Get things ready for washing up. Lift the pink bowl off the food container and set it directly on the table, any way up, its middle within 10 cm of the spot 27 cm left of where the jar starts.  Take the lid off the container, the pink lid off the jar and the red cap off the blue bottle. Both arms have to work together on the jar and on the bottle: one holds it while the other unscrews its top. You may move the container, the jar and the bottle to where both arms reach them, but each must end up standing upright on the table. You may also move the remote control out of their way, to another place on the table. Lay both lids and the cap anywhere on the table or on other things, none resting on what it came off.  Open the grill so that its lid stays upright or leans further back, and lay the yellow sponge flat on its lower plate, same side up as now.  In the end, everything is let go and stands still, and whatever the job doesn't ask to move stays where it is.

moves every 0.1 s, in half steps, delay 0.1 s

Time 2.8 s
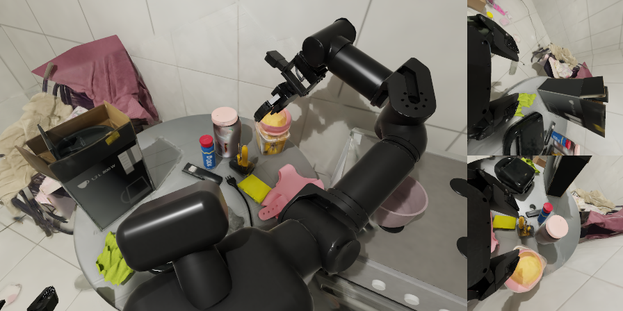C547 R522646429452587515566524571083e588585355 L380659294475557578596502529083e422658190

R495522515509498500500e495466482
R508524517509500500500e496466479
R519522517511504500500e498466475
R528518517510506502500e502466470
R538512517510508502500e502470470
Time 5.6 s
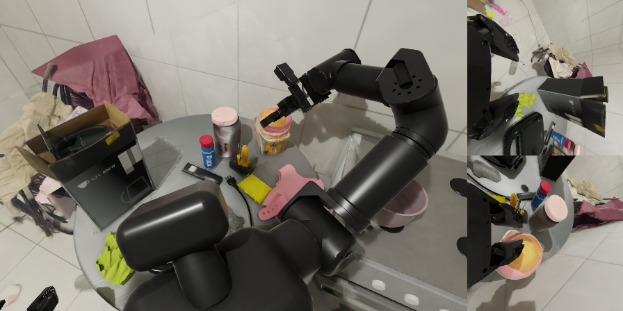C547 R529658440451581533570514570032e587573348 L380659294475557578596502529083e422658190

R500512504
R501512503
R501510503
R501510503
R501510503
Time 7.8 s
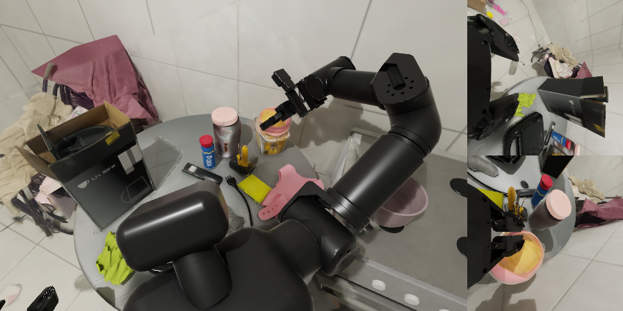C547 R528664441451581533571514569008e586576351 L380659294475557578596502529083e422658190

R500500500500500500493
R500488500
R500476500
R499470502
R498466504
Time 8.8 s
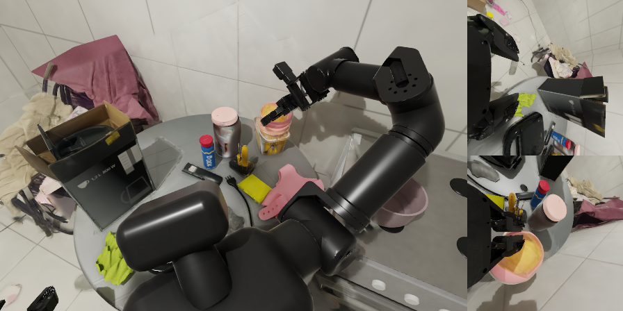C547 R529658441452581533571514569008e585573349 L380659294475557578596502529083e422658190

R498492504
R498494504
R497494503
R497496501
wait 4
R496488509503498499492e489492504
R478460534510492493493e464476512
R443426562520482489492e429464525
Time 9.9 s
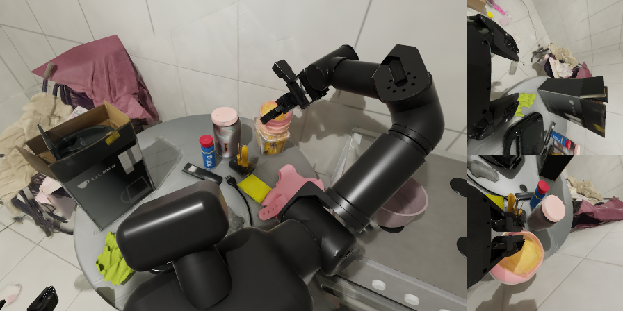C547 R528655442452581533570512570008e582571350 L380659294475557578596502529083e422658190

R394404575525472487492e399460538
R344410563523462488492e376468547
R301434537520454489492e364484548
R290464508514454493493e370500544
R316490485506460496493e392512535
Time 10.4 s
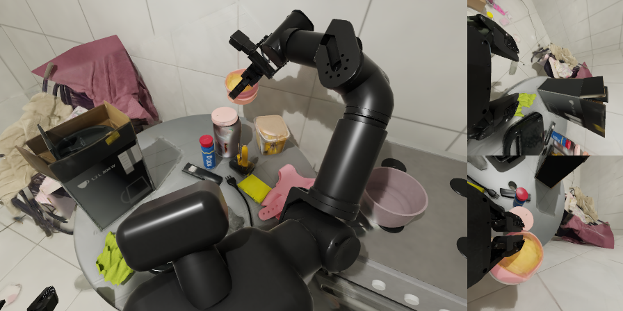C547 R492635455449579533545492589008e557564358 L380659294475557578596502529083e422658190

R384504485503474497493e433514522
R454506495503490499493e474508510
R494502504
R502500505
hold
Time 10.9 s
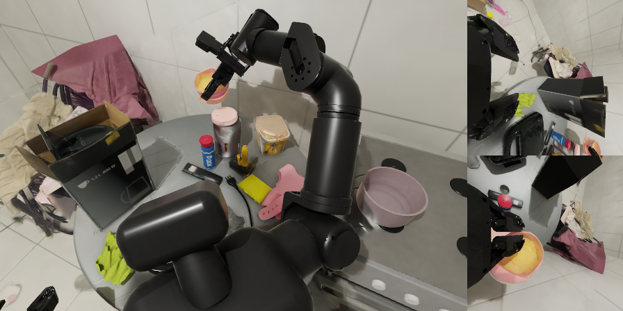C547 R471634453445579527531489594008e543566363 L380659294475557578596502529083e422658190

hold
R485514495498496499493e492508507
R443550476495484496493e467524520
R387596444490472493493e438548536
R346636408484462493493e417572543
R332660376477456496492e408594544
R336664353473456501492e409606536
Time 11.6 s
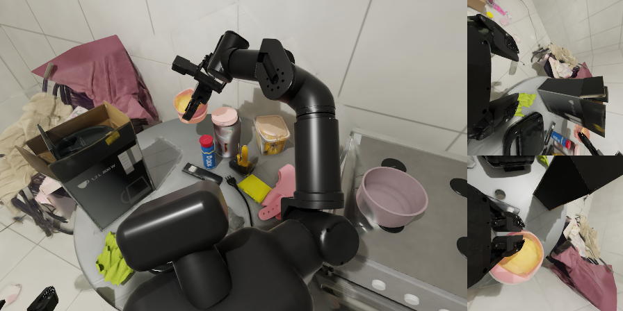C547 R448655440445583509510495599008e531576369 L380659294475557578596502529083e422658190

R360650349472462503493e420608525
R395616369476472505492e439592514
R436568414483484503493e464560506
R475526467493494501493e486526502
R495502498
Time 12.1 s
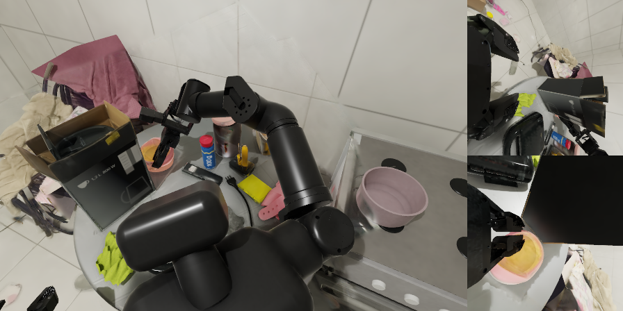C547 R421684410446581480484514598008e515596374 L380659294475557578596502529083e422658190

R500498504
hold
hold
R501506498
R501510498
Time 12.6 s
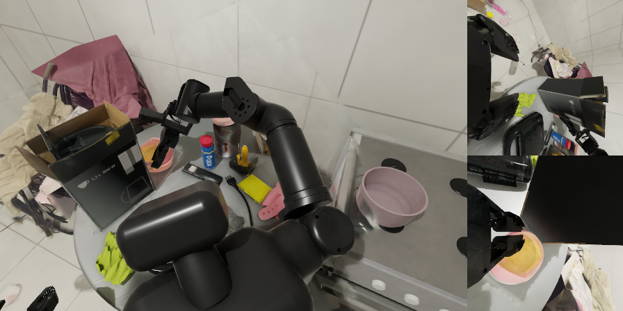C547 R421684410445581479484514598008e515597374 L380659294475557578596502529083e422658190

R500512500
R500510500
R499508502
R499508502
R499508502e508514506
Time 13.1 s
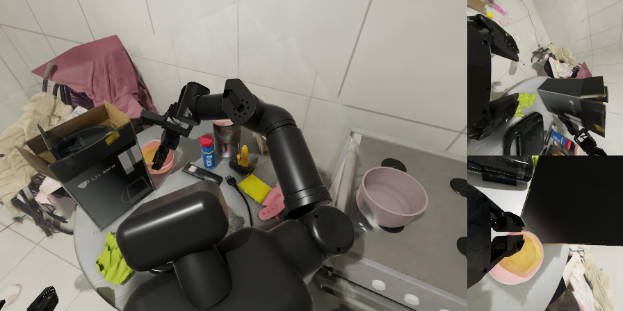C547 R421686410446581479484514598008e515598374 L380659294475557578596502529083e422658190

R499508502e508514506
R497506501
R501508503
R501508503
R500508504
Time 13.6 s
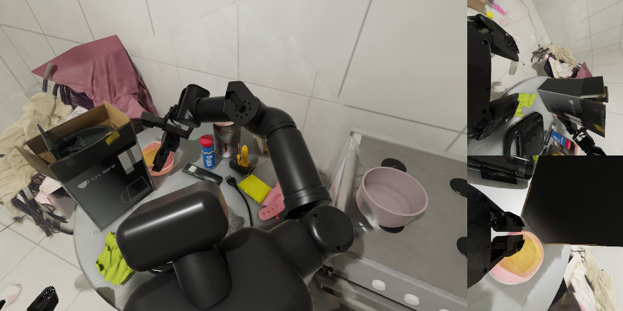C547 R421689409446581479484514598008e515601375 L380659294475557578596502529083e422658190

R500508504
R501508503
R500504500
hold
hold
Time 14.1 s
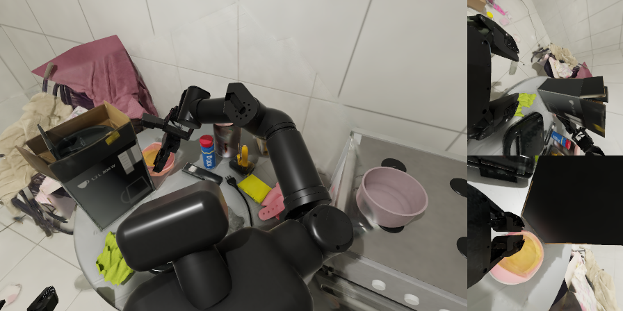C547 R421690410446581479484514598008e515602375 L380659294475557578596502529083e422658190

hold
R500502500500500500523
R500502500500500500523
R502502501500500500519
R502502501500500500508
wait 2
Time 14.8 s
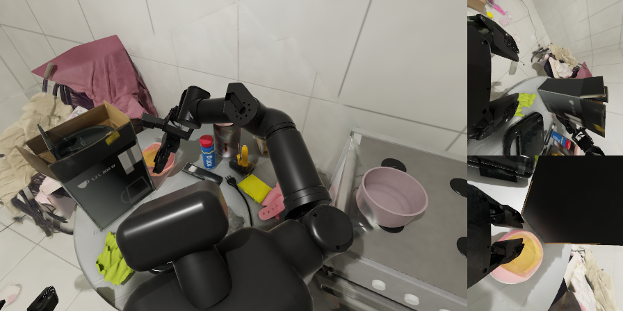C547 R420690410445581479484514598028e515602375 L380659294475557578596502529083e422658190

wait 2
R502488501
R502476501
R502466501
R502474501
R500474500
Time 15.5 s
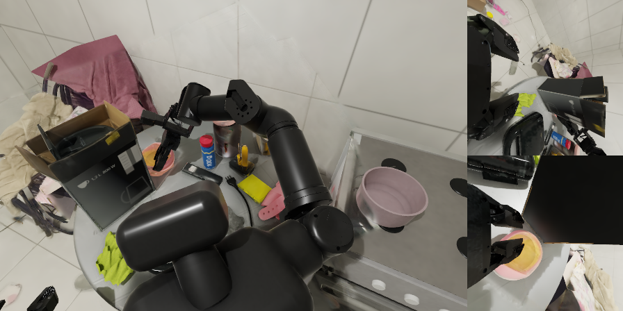C547 R421686410446581480484514598028e516600375 L380659294475557578596502529083e422658190

R501472498
R500466500
R500464500
R500466500
R501466498e513490501
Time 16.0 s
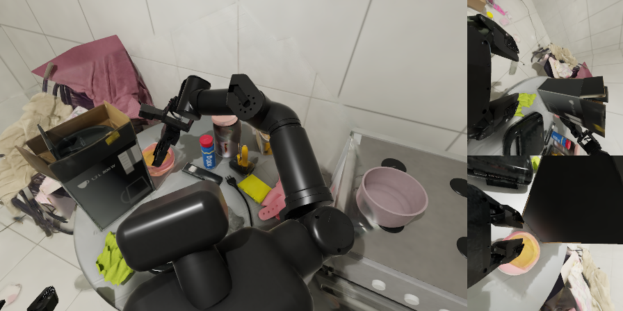C547 R422680411446581480484514598028e517596374 L380659294475557578596502529083e422658190

R503466499e514490502
R499468497
R499482497
R498492499
hold
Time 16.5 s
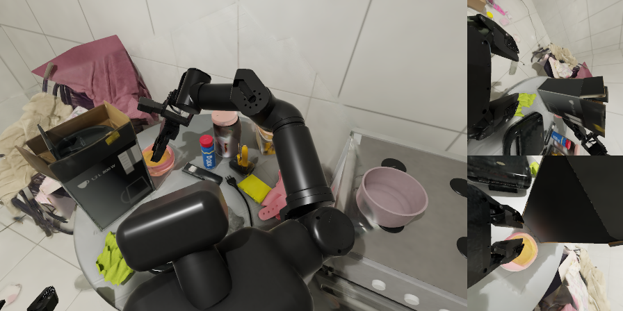C547 R422674411445581480484514598028e519593374 L380659294475557578596502529083e422658190

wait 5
R515494500503496493500e500486496
R561480506512486473500e495454482
R617458522524480452500e493418466
R652430542529486441500e495402454
R655416550527496444500e500410452
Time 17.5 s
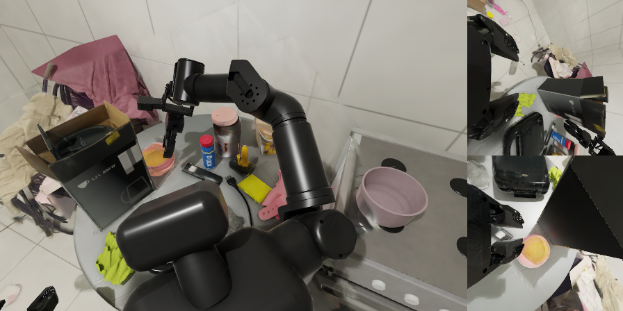C547 R439669413469594484477509597028e517584370 L380659294475557578596502529083e422658190

R610432539519502463500e501438463
R549468518509502484500e501474483
R514496504
R504504500
hold
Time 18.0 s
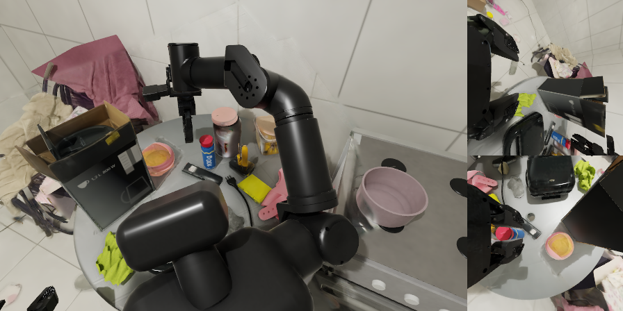C547 R456658419490599495477503597028e518572364 L380659294475557578596502529083e422658190

hold
hold
R533496510505494494500e513486495
R593490522512480483500e541458483
R610490519510478483500e549452478
R565496507504492491500e530474487
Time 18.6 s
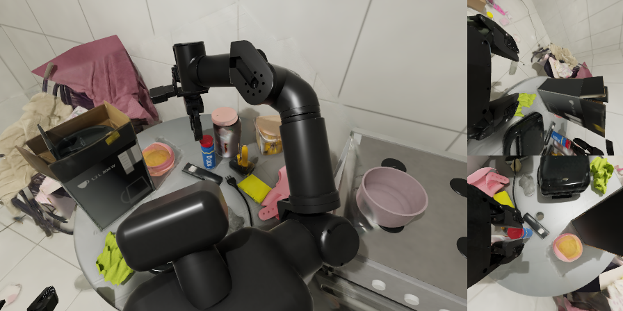C547 R467657422497600499469500595028e521569362 L380659294475557578596502529083e422658190

R516500498
hold
hold
hold
R498508499500498500540
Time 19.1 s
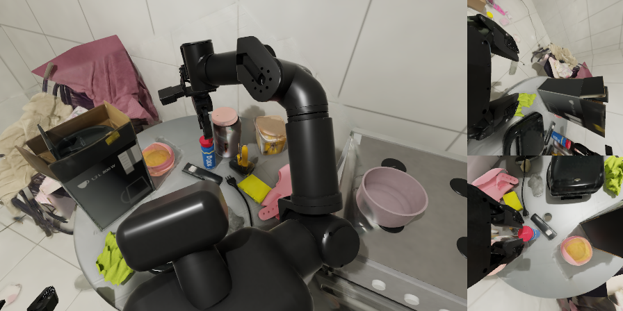C547 R473657422500600500467500594028e524566361 L380659294475557578596502529083e422658190

R500518500500500500540
R500522500500500500535
R501522498498500499518
R501520498498500499507e510516516
R501518498e515516516
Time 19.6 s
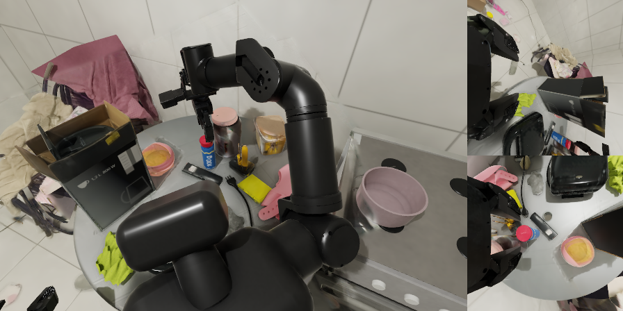C547 R473660423500600501467499594070e524567362 L380659294475557578596502529083e422658190

R498516495
R497516497
R500514500
R501514498
R500512500
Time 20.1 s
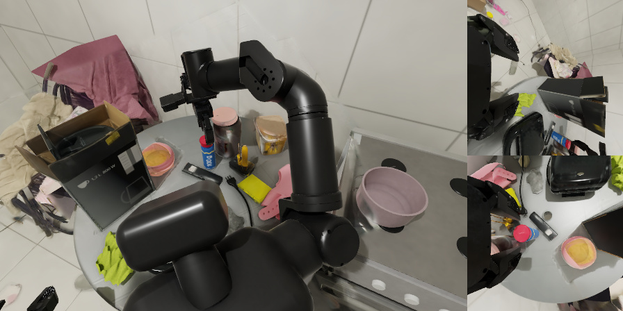C547 R473663422500600501467499594071e526570364 L380659294475557578596502529083e422658190

R501510498e511510509
R500508500e513510510
R498510495
R500512496
R503512499
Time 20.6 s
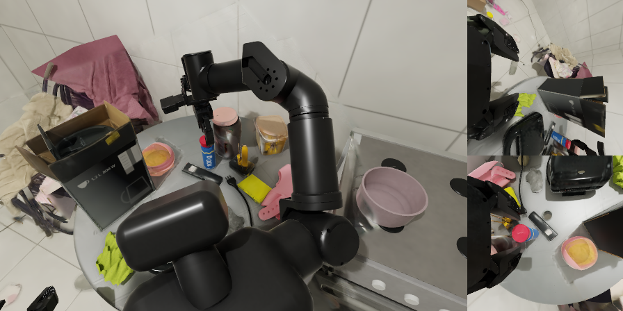C547 R473665422500600501467499594071e527571366 L380659294475557578596502529083e422658190

R502512501
R500512500
R500512500
R500510500
R500508500
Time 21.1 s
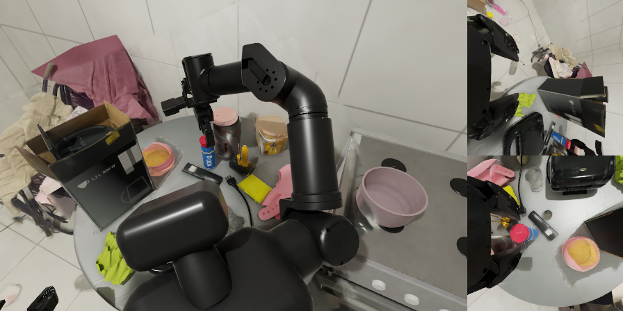C547 R473667422500600501467499594071e527572366 L380659294475557578596502529083e422658190

R501506498e510508507
R501504498e510508507
R498504495
R499504497
hold
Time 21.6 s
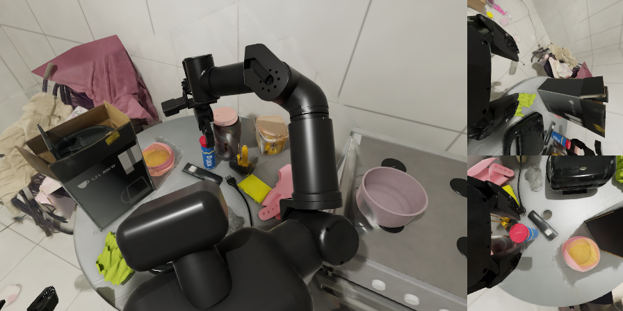C547 R473668422500600501467499594071e528573367 L380659294475557578596502529083e422658190

R501502498500500500460
R500500500500500500460
R500500500500500500460
R500498500500500500460
R500500500500500500460
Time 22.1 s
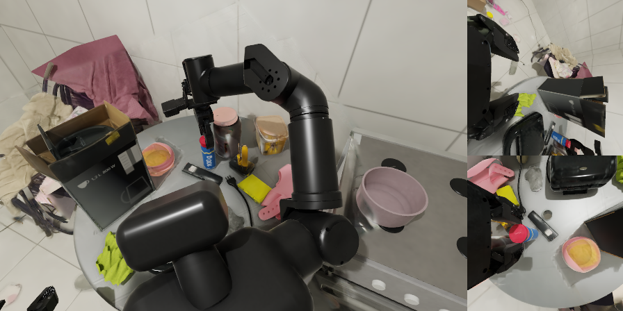C547 R473668422500600500467500594049e528573367 L380659294475557578596502529083e422658190

R499500502500500500460
R499500502500500500460
R500488500
R500476500
R499470502
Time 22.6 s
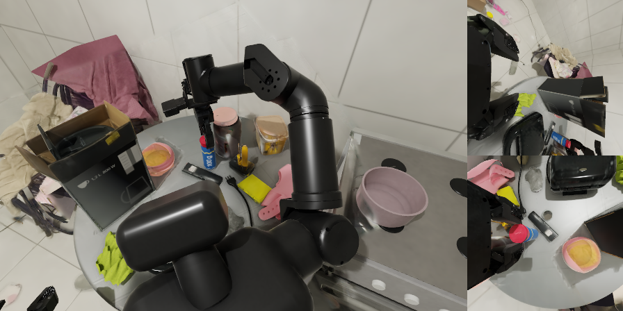C547 R473667422500600500467500594049e528573367 L380659294475557578596502529083e422658190

R498470504
R498468504
R498474504
R498486504
R499496502
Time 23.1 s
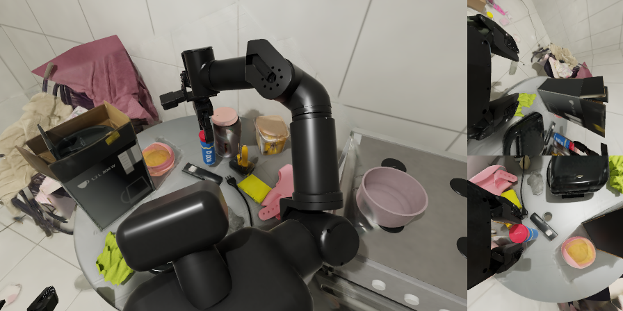C547 R473661422500600500467500594049e528571365 L380659294475557578596502529083e422658190

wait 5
R493496497501502503490e501496498
R477488487501506507490e499490493
R455476473501510512490e495484487
R438464457502514516490e489476480
R430456442502518516490e488468473
